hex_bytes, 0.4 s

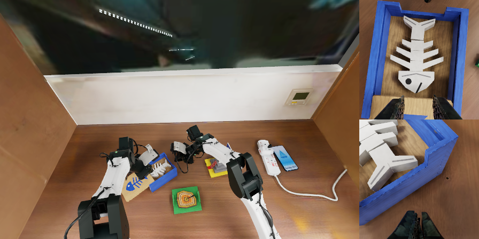R -39 829 494, -70 71 -1, -2 0 100, 0. L -166 753 400, 37 87 32, 64 1 -77, 23. Camera 882, -2 72 69, 100 3 0

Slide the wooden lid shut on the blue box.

8048017FE800800800FFF6A57D75EA7FE7E37DAFFF
